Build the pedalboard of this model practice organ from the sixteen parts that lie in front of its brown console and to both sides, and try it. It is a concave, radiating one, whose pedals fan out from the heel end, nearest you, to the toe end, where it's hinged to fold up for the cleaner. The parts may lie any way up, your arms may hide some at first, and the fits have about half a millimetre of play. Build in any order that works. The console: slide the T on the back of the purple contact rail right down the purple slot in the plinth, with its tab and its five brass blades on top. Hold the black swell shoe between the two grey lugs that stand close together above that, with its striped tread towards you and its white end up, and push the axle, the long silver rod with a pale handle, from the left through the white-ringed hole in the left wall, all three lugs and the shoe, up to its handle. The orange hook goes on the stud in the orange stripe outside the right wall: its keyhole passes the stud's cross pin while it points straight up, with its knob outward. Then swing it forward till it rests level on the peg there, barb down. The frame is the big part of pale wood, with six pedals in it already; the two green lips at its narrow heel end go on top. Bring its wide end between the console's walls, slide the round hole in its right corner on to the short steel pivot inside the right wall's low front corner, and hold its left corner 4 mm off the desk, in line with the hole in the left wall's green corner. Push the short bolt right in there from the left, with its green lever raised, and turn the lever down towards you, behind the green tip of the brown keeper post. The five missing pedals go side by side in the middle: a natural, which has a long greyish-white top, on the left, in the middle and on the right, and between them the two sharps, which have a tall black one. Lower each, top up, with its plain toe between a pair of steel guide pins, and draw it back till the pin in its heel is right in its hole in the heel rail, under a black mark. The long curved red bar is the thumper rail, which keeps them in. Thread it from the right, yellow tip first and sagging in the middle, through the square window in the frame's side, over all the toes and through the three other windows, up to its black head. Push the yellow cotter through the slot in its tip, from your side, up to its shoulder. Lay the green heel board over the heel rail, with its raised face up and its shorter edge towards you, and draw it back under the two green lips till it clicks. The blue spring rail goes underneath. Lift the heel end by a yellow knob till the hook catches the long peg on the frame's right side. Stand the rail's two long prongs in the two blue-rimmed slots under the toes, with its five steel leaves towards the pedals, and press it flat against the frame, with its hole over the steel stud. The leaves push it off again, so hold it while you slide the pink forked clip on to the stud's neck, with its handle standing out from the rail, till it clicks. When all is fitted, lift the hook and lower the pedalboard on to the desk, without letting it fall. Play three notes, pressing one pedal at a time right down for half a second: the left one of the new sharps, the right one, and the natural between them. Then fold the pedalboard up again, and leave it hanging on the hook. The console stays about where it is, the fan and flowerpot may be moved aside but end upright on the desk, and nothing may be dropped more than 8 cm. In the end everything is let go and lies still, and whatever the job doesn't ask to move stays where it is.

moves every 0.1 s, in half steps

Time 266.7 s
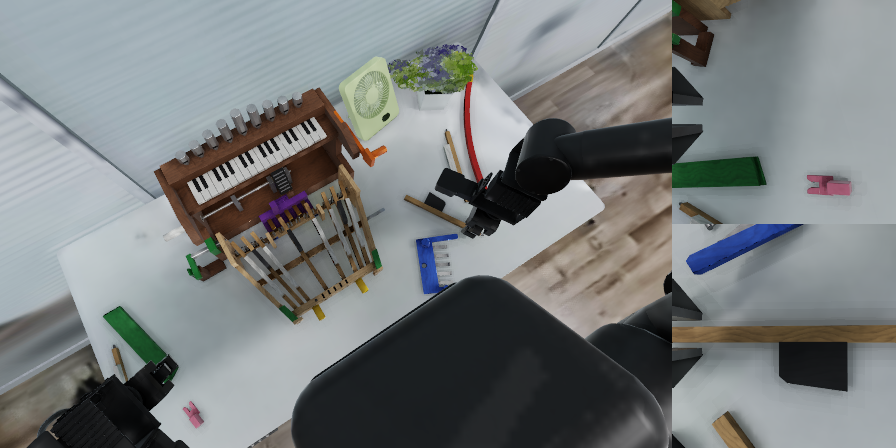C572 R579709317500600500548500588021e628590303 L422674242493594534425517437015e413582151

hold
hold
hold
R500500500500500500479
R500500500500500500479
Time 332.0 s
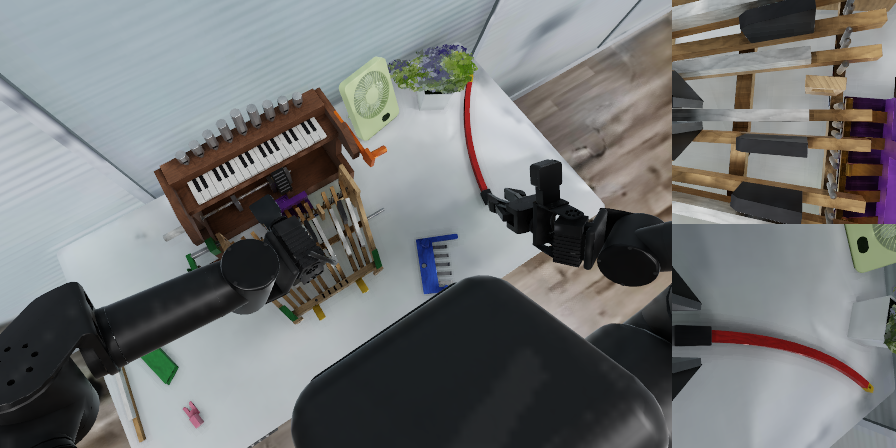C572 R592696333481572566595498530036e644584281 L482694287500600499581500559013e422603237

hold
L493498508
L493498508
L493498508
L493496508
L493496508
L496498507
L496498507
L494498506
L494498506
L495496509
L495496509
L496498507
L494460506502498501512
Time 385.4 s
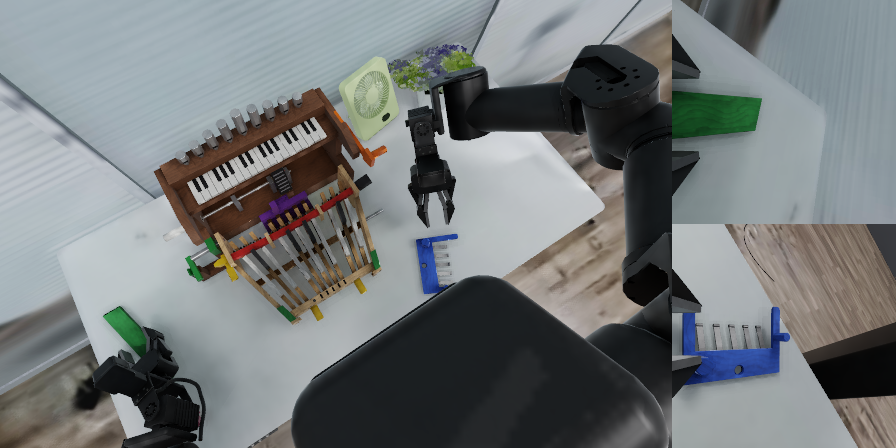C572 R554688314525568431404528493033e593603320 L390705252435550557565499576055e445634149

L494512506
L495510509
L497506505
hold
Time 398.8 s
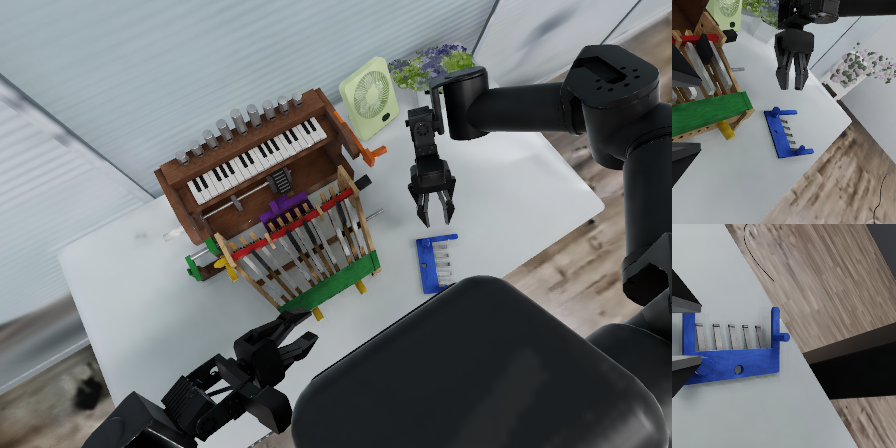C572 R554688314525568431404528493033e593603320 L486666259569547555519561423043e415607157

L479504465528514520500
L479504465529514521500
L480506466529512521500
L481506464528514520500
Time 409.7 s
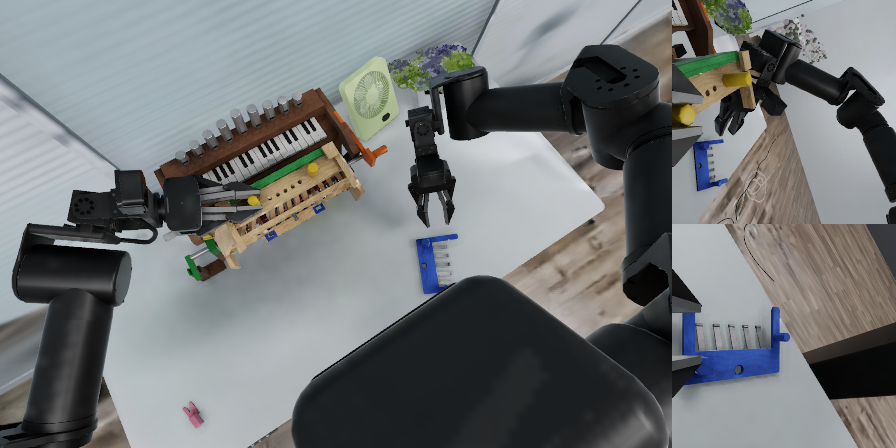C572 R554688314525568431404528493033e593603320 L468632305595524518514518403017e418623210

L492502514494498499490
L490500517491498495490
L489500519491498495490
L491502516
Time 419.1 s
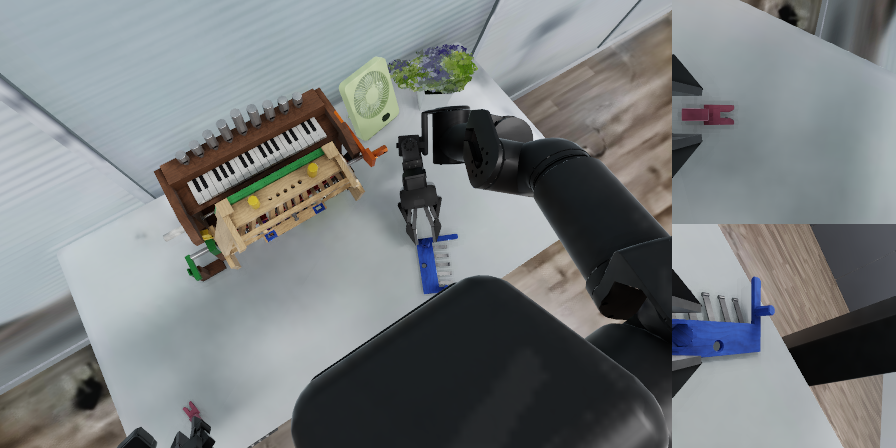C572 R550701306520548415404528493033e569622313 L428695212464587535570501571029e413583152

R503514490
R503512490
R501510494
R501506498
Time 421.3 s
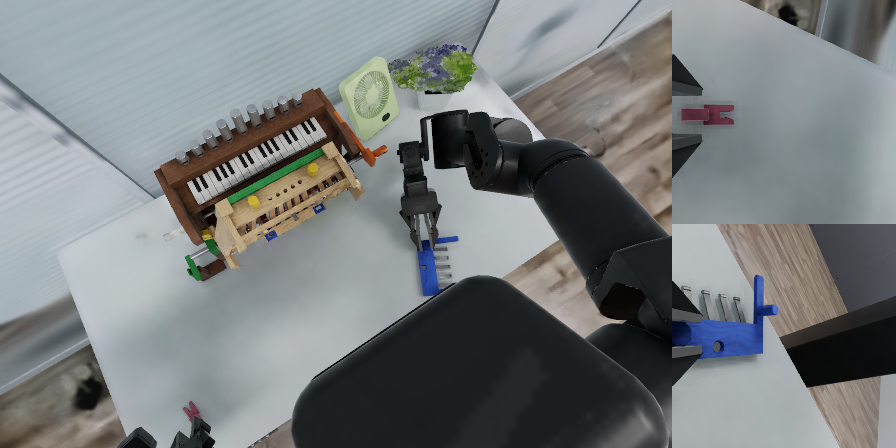C572 R551701304520547414404528493018e569620314 L428695212464587535570501571029e413583152

R500450509508504514490
R493466508516508528490
R495470504517508530490
R491468504516508532490e548426525
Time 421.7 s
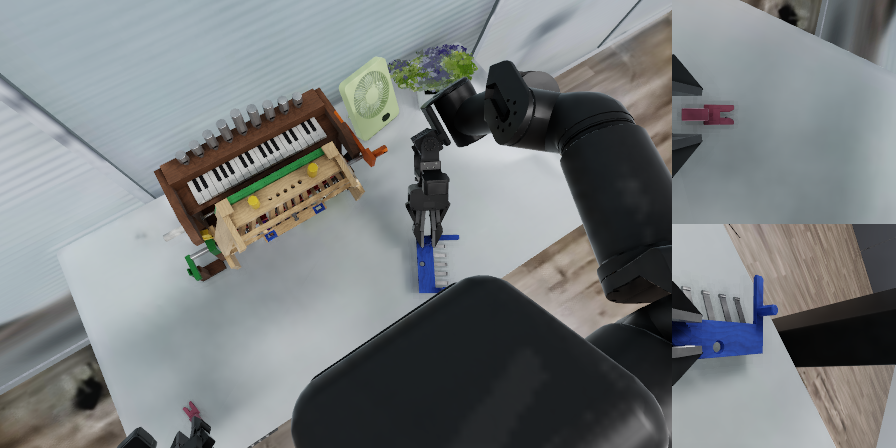C572 R550695304506559419400510500018e574603322 L428695212464587535570501571029e413583152

R486470501518508533490e564434518
R473470499517510535490
R469466498516508537490
R471468498516510537490
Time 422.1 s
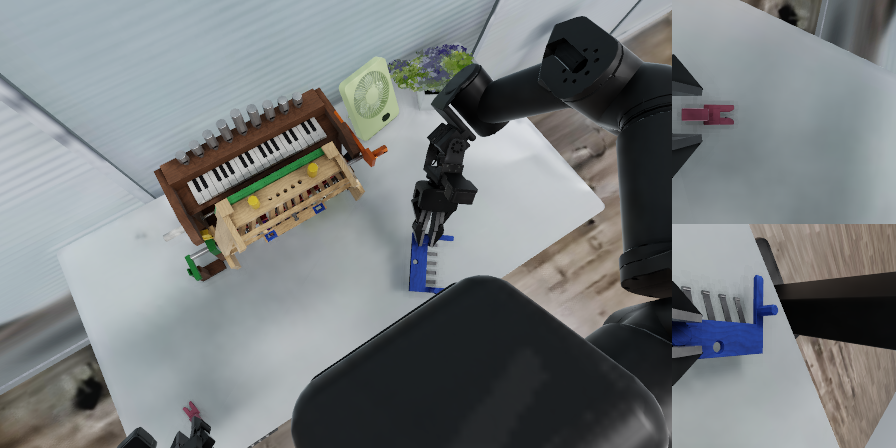C572 R546690303486568428401485505018e587592324 L428695212464587535570501571029e413583152

R468468496517510535490
R466470495517510535490
R463468493517510535490
R466470492515510534490
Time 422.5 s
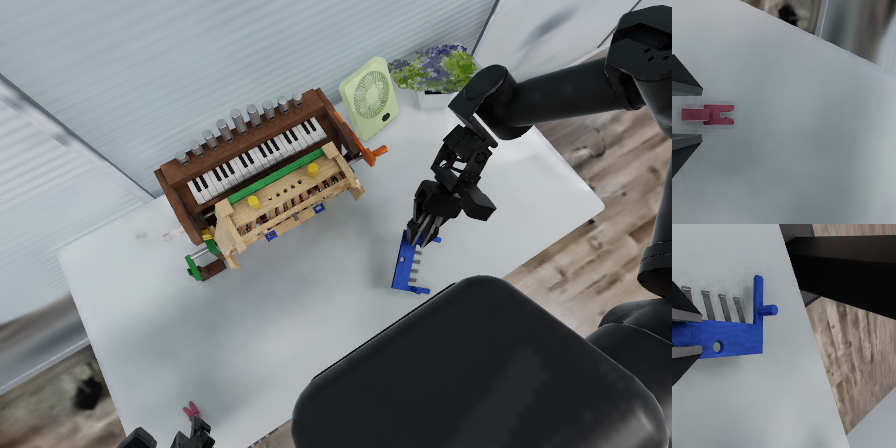C572 R540685302464570439409460508018e602587321 L428695212464587535570501571029e413583152

R462470490515508534490
R462472490517508535490
R460472489517508535490e561506466
R462474490515510534490
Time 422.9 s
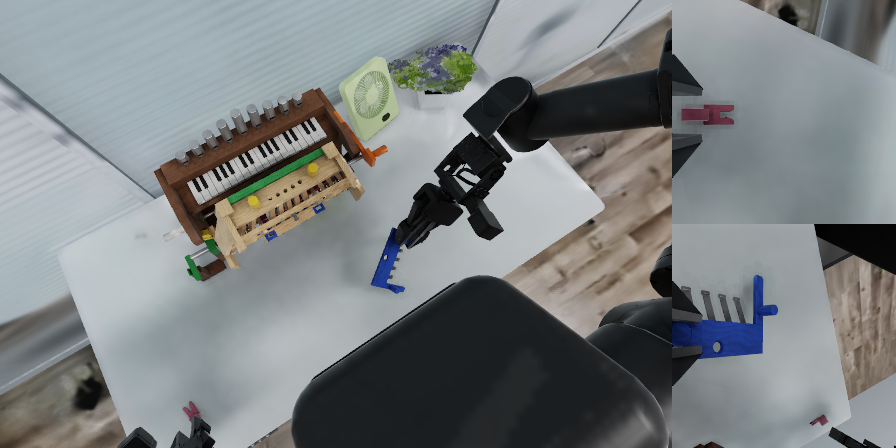C572 R532680301443566451422438507018e614586315 L428695212464587535570501571029e413583152

R463474488515510534490
R464476486515508534490
R461476487515508534490
R464480486516508532490
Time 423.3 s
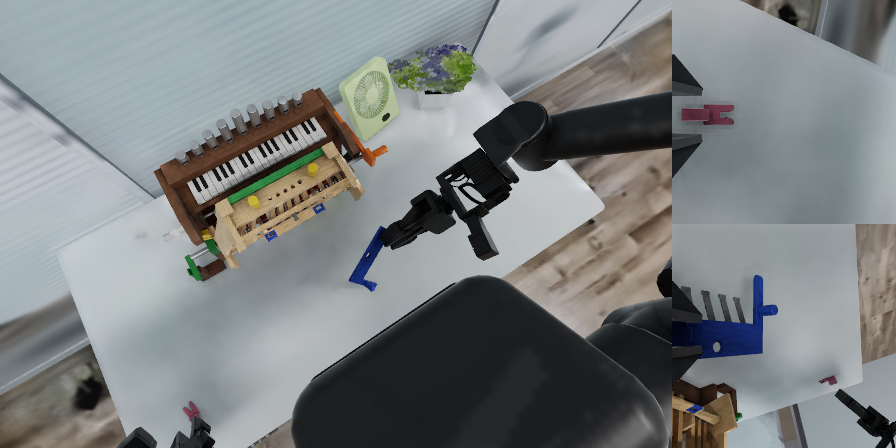C572 R524676300427556461438422503018e621588310 L428695212464587535570501571029e413583152

R464480486516508532490
R464480486513508533490
R463482488513508533490
R466486487514508531490
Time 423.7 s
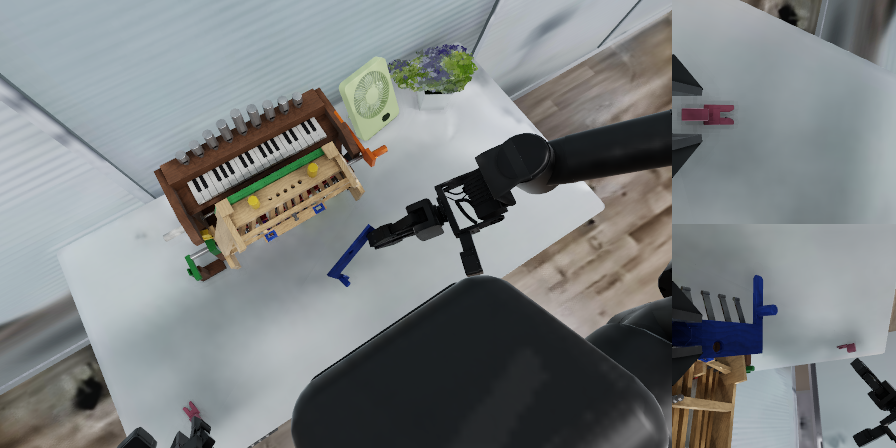C572 R515672299411538474462408494018e623590308 L428695212464587535570501571029e413583152

R467488488514508531490
R468488487514506531490
R470492488514506531490
R469494489514508531490
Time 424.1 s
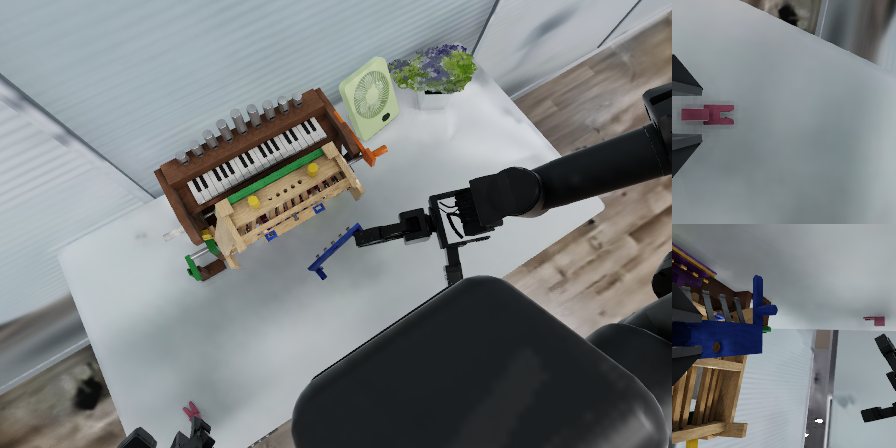C572 R508668299403518484485403483018e619595309 L428695212464587535570501571029e413583152

R473496491514508531490
R476498493514506531490
R476500498516506532490e469554501
R478502499516508532490e467558497
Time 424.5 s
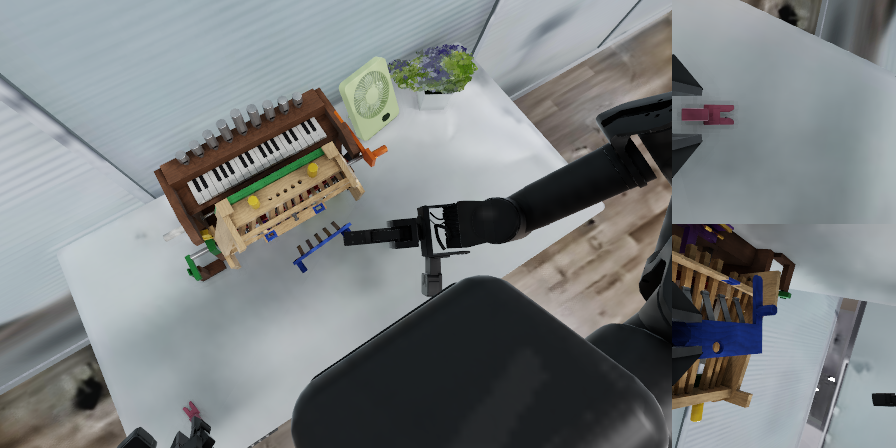C572 R502667299401494490508405471018e613604311 L428695212464587535570501571029e413583152

R479504504514510531490
R476506505515508529490
R475508511507504516490
R480510511
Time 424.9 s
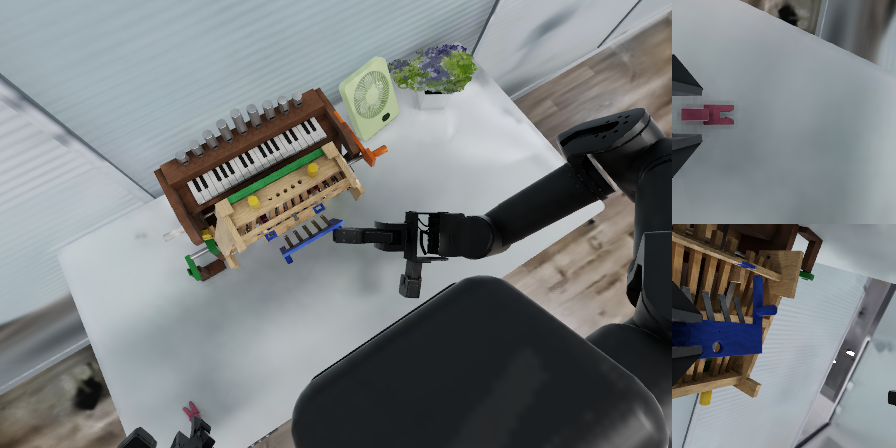C572 R498668301402480494521409463018e605613311 L428695212464587535570501571029e413583152

R484502512
R485500510
R488500509
R488498509
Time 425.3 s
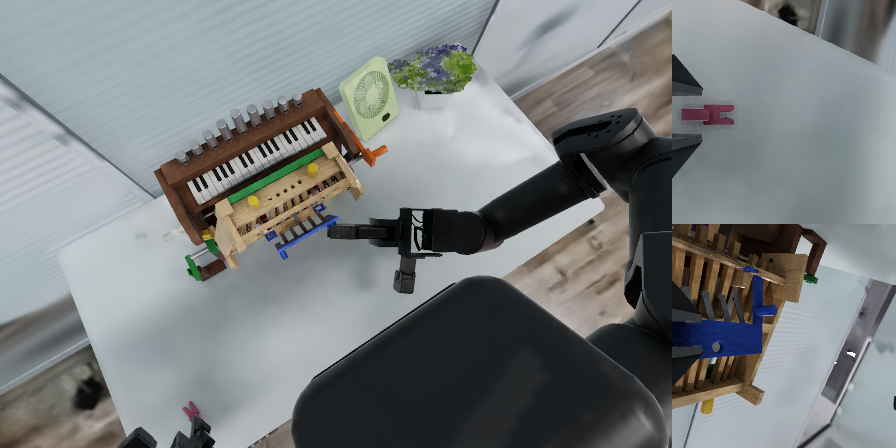C572 R495669303402480494521409463018e603614312 L428695212464587535570501571029e413583152

R488498509
R488500509
R493500505
R497498501
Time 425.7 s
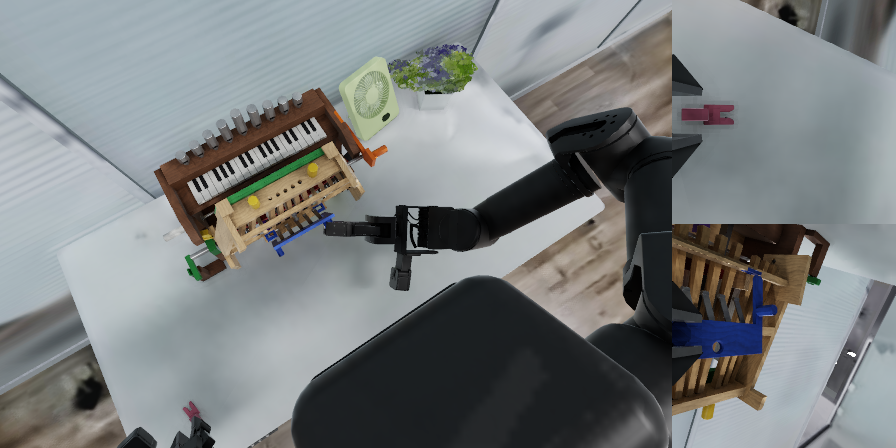C572 R494669305402480494521409463018e602614312 L428695212464587535570501571029e413583152

hold
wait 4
R495496509
R490496517
R491496516
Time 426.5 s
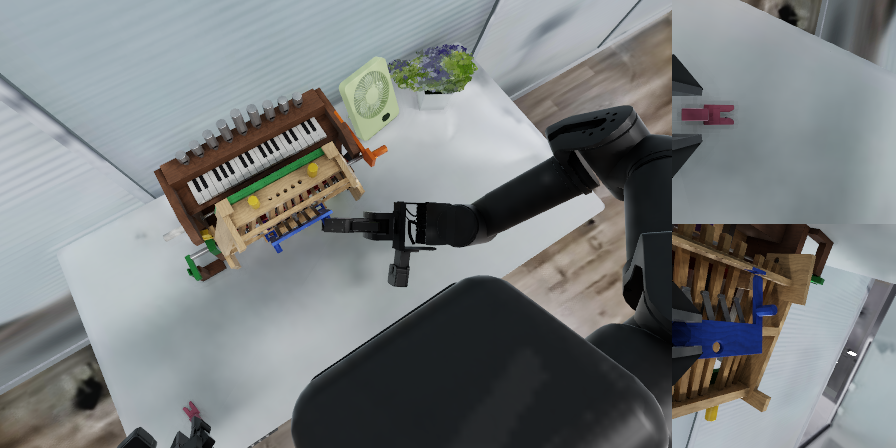C572 R493668307402479494521409463018e601614313 L428695212464587535570501571029e413583152

R492502509
R493508508498500499490
R496506507
R496506507
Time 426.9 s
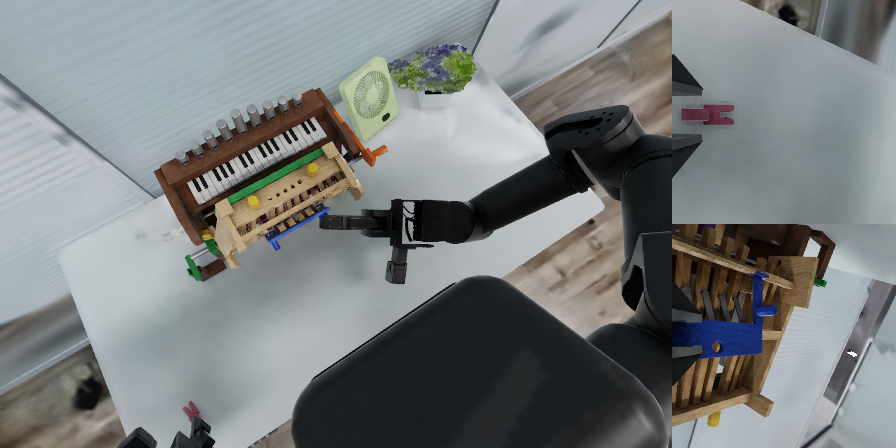C572 R492669308402479494521409464018e600614313 L428695212464587535570501571029e413583152

R495508509498500496490
R496508507
R497506505
R499506502
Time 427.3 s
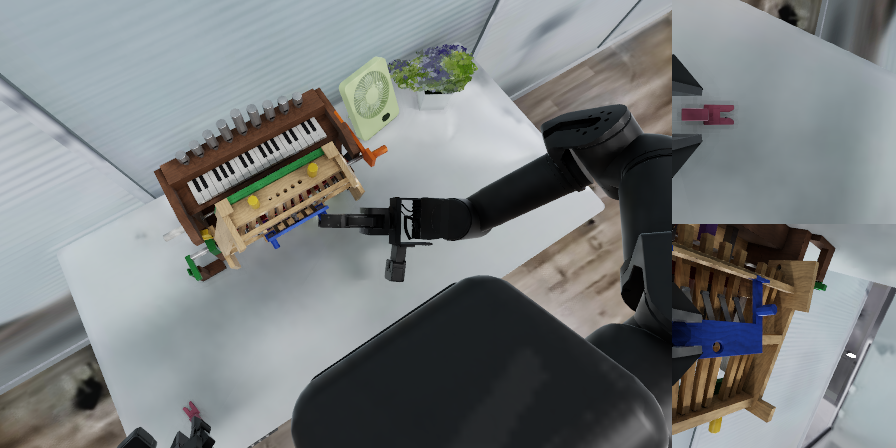C572 R491670309402481494520409465018e599614313 L428695212464587535570501571029e413583152

hold
hold
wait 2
R498498503497500498490
R497494505491500495490
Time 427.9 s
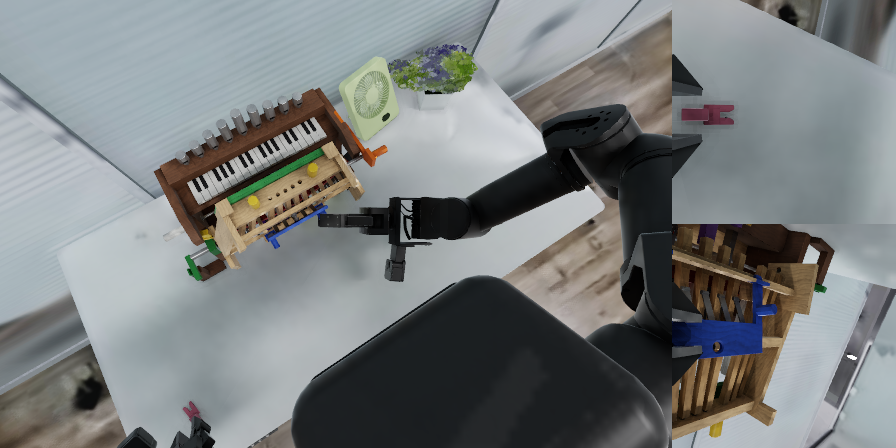C572 R491671310402482494519408467018e599614314 L428695212464587535570501571029e413583152

R496492507490500494490
R497490505490500494490
R496490507490500494490
R496492507490500494490
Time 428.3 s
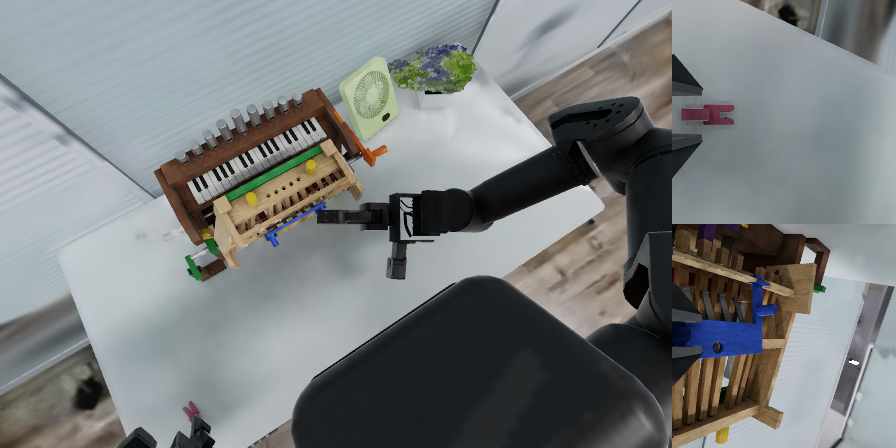C572 R490670311401486496514404474018e600611314 L428695212464587535570501571029e413583152

R496494507490500494490
R495492509490502494490
R497494505495502497490
R498496503
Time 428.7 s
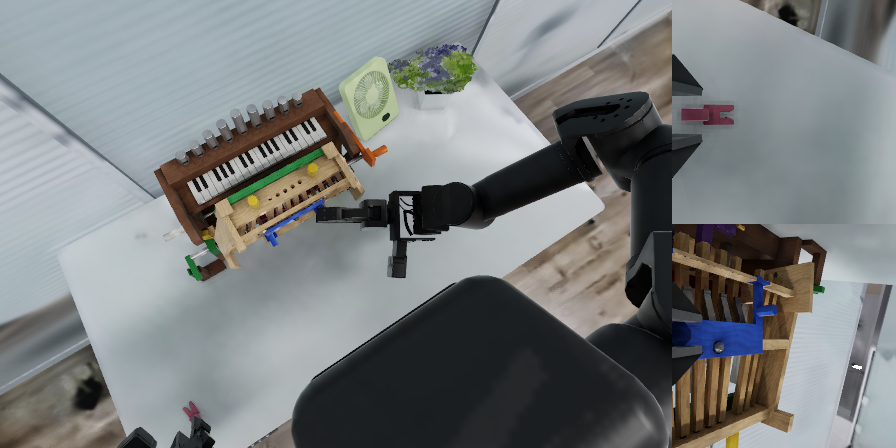C572 R489669312401490497511403480018e601610315 L428695212464587535570501571029e413583152

R499496502
R499496502
R499496502
R499496502
R499496502
R499496502
R499496502
R499496502
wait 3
R498496503497500498490
R496496507491500495490
R496496507490500494490
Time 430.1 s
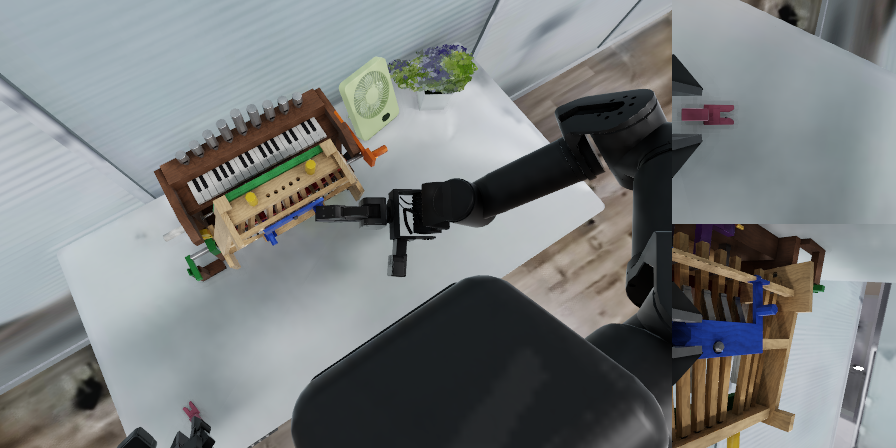C572 R489668312400492497509402484018e602609315 L428695212464587535570501571029e413583152

R498496508490500494490
R498496508493500496490
R496498507
R497498505
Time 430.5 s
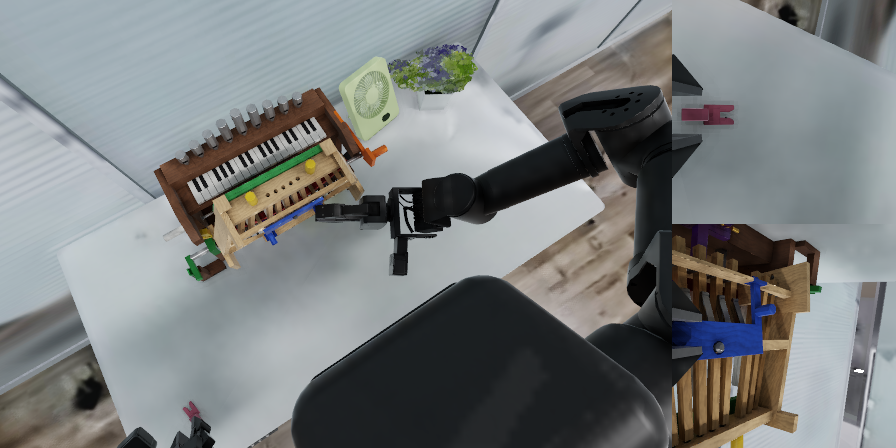C572 R489668312400494497507401488019e602607315 L428695212464587535570501571029e413583152

R499498506
R499498506
R497498505
R497498505
R497498505
R497498505
R497498505
R499498506
R499498506
R497498505
R496498507498500499490
R495496509495500497490
R494496510494502494490
R494496510494502494490
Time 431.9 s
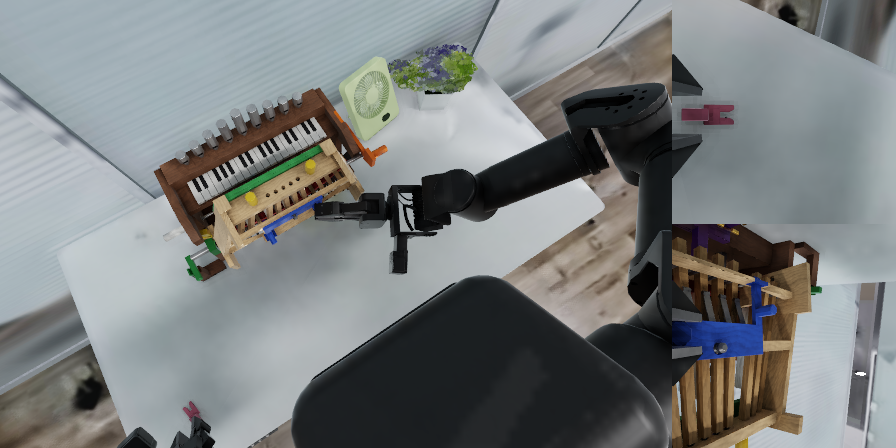C572 R489668313400496497504400491019e602607316 L428695212464587535570501571029e413583152

R496496507
R496496507
R497496505
R497496505
R496498507
R496498507
R497496505
R497498505
R497498505
R497496505
R497498505
R497498505
R497496505
R497498505 L495520504
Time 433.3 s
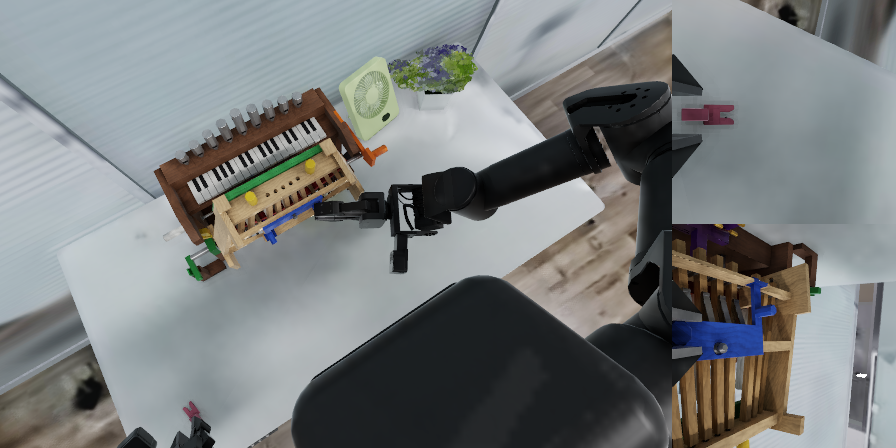C572 R488668313400497497503400492019e603606316 L428696212464587535570501571029e413584152

R496498507 L493536508501502498500
R497496505 L495530509
R497496505 L495522509
R497498505 L495522509
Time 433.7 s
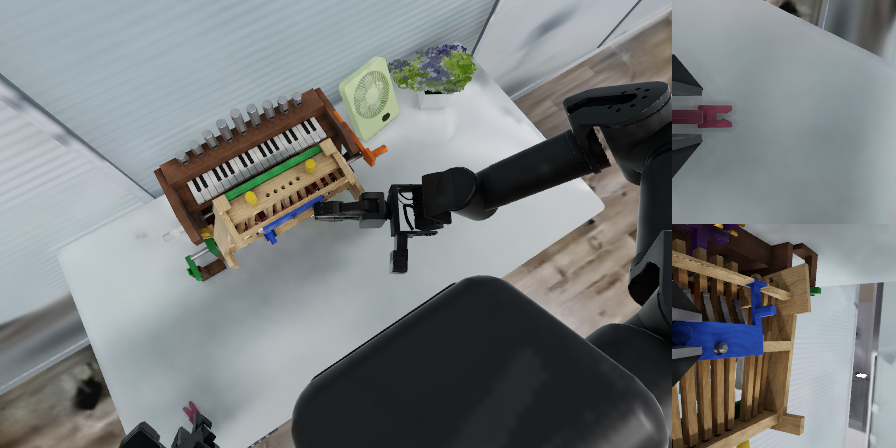C572 R488668313400497497503400492019e603606316 L427702213465587535571500571029e413588152

R496498507 L495522509
R497496505 L498516508
R497496505 L499512506
R497498505 L499512506
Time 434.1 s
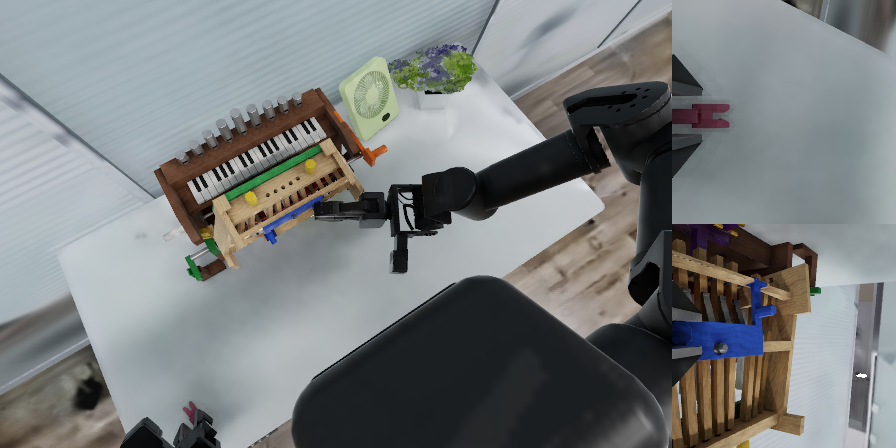C572 R488668313400497497503400492019e603606316 L426705214465587535571500571029e413591152

R496498507 L497512505
R497496505 L499512506
R497496505 L499514506
R497498505 L500510504
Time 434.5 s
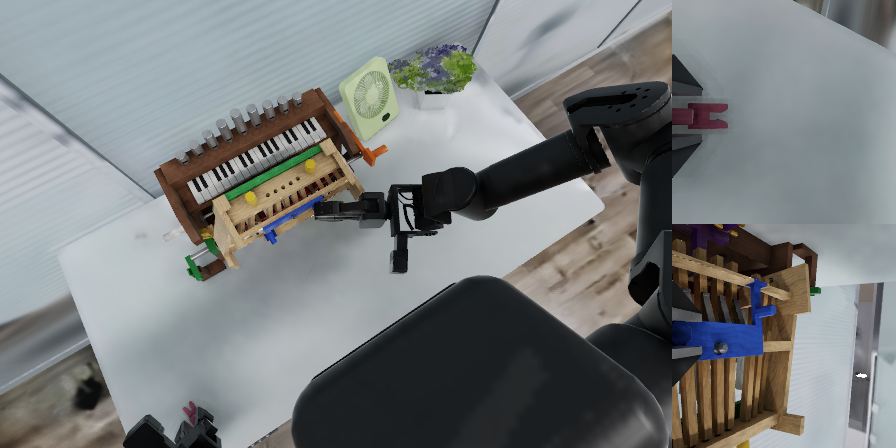C572 R488668313400497497503400492019e603606316 L425707214465587535571500571029e413594152

R496498507 L500504504
R497496505
R497496505
R497498505
R496498507
R497496505
R497496505
R497498505
R496498507
R497496505
R497496505
R497498505
R496498507
R497496505 L500500500500502500470
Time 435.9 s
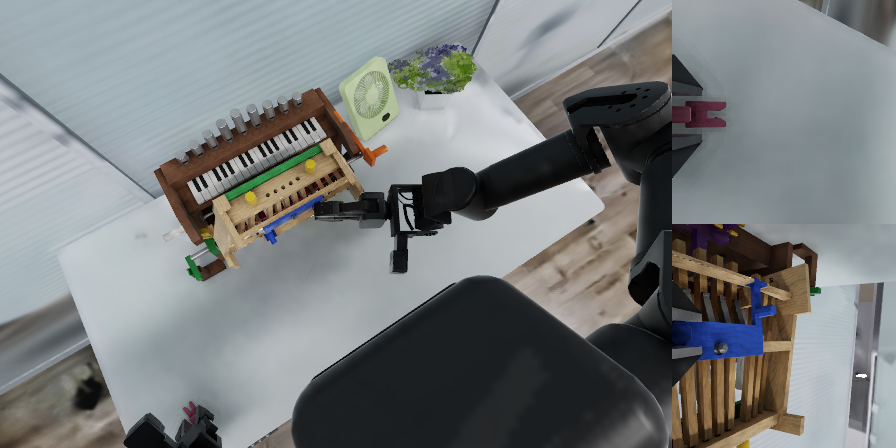C572 R488668313400497497503400492019e603606316 L426708215465587536571500570024e413594153

R497496505 L500498500500502500470
R497498505 L498498499500500500482
R496498507 L499500497500500500489
R497496505 L500500500500500500489
R497496505 L500498500500500500489
R497498505 L499498497
R496498507
R497496505
R497496505
R497498505
R496498507
R497496505
R497496505
R497498505
R496498507 L500476500
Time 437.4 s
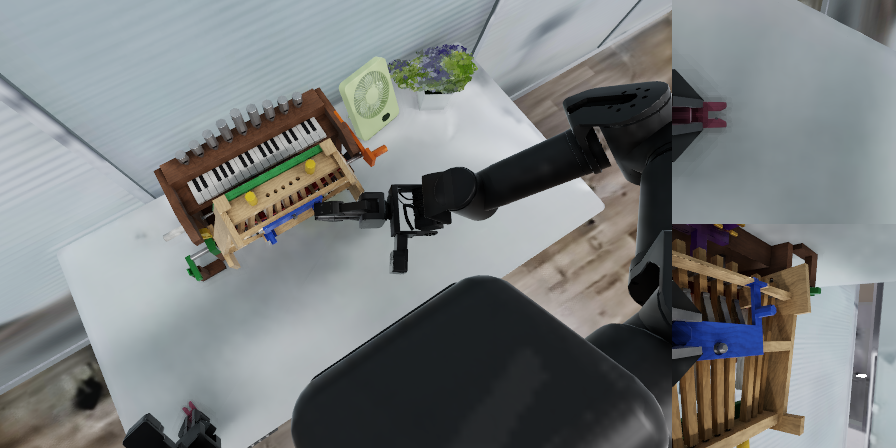C572 R488668313400497497503400492019e603606316 L426706215465587536571499570012e413592152

R497496505 L500450500
R497496505 L500434504510512506490
R497498505 L500428509519524511490
R496498507 L508436502518526513490
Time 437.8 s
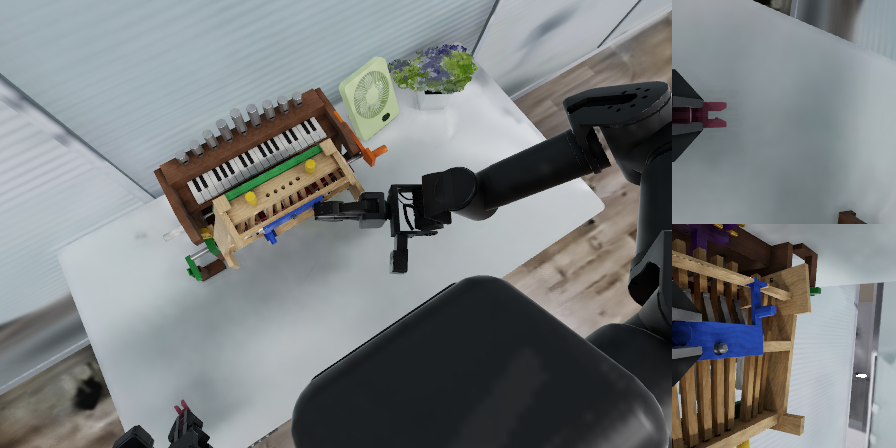C572 R488668313400497497503400492019e603606316 L426693217466580549579497561012e413582152

R497496505 L509440508518528513490
R497496505 L514448515516528512490
R497498505 L516450521515528513490
R496498507 L523456529515530513490
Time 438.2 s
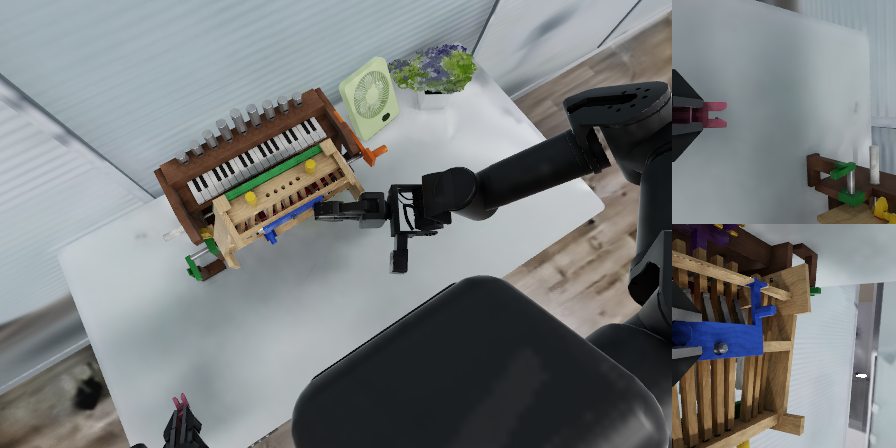C572 R488668313400497497503400492019e603606316 L429682221470571564590497544012e413576152

R497496505 L522460533514530515490
R497496505 L525464542513530517490
R497498505 L527466550514530520490
R496498507 L528468555513528521490
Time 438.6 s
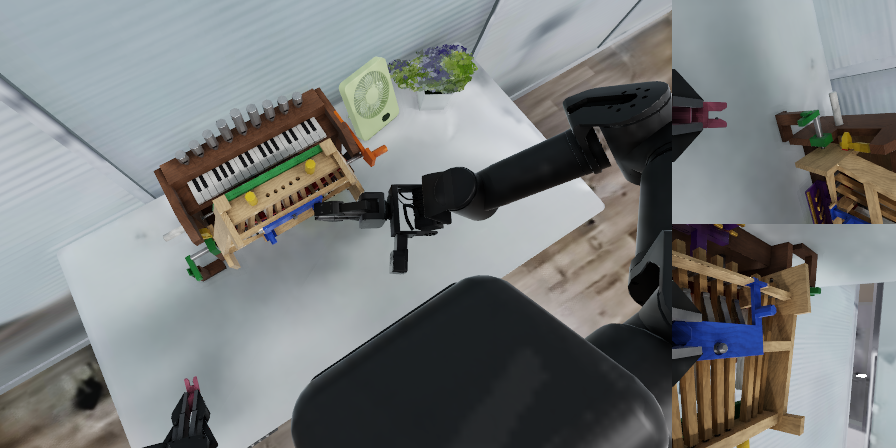C572 R488668313400497497503400492019e603606316 L435675229479561577597506522012e413574152

R497496505 L532474557510526522490
R497496505 L533476563512524523490
R497498505 L535480564512522523490
R496498507 L535484564512520523490
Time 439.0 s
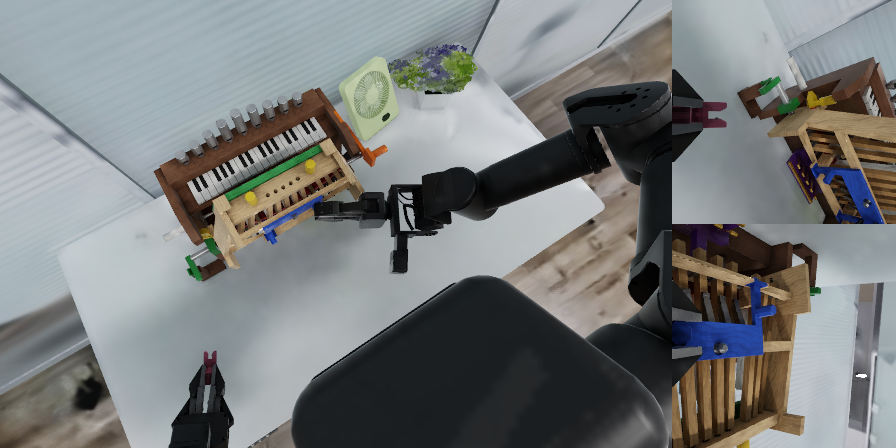C572 R488668313400497497503400492019e603606316 L443670241485551585597524503012e412580153

R497496505 L534486565512518523490
R497496505 L536488566511516525490
R496498507 L536488566513514526490
R496498507 L536490566515512527490
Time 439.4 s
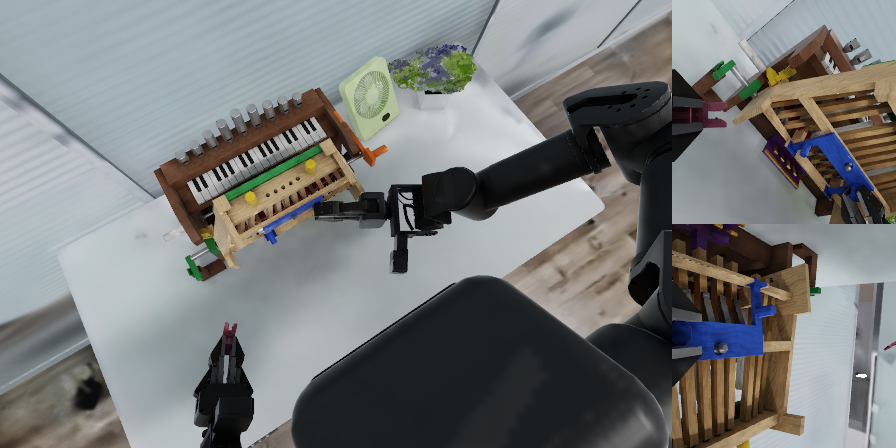C572 R488668313400497497503400492019e603606316 L451669254487542590590542494012e412593154

R497496505 L536494566515510527490
R497496505 L538496567515510527490
R497496505 L536496566516508528490
R496498507 L534500565518506529490
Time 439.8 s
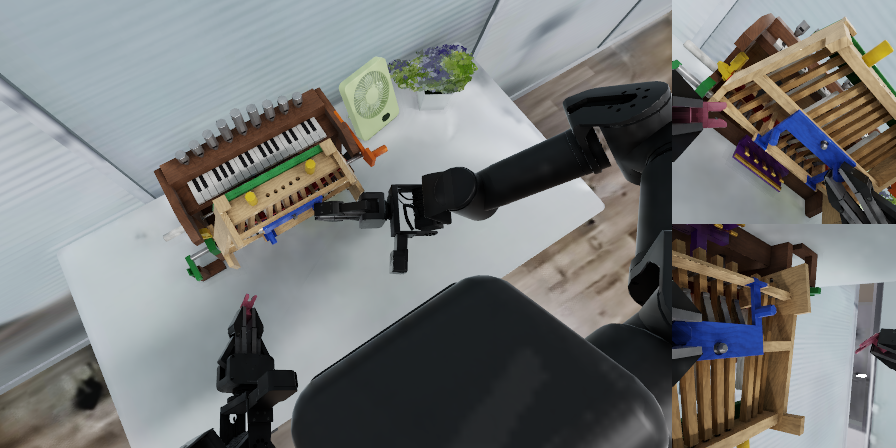C572 R488668313400497497503400492019e603606316 L458669267485529595578562493012e416610159

R496498507 L535504564519506531490
R497496505 L534506561520504530490e542588531
R497496505 L534506558521504528490e544580532
R497496505 L529510551521502528490
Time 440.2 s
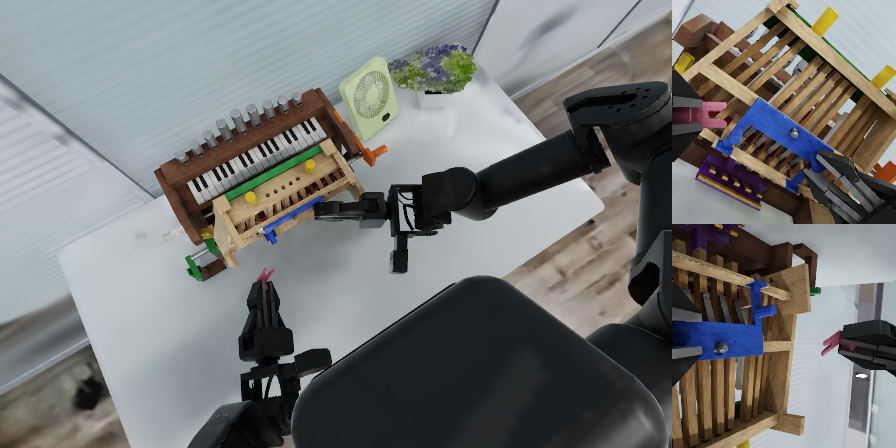C572 R488668313400497497503400492019e603606316 L464669278485512598564577500012e423625164

R496498507 L526510547524502527490
R496498507 L522506547526504527490
R497496505 L520506546526504527490
R497496505 L516506541526504527490
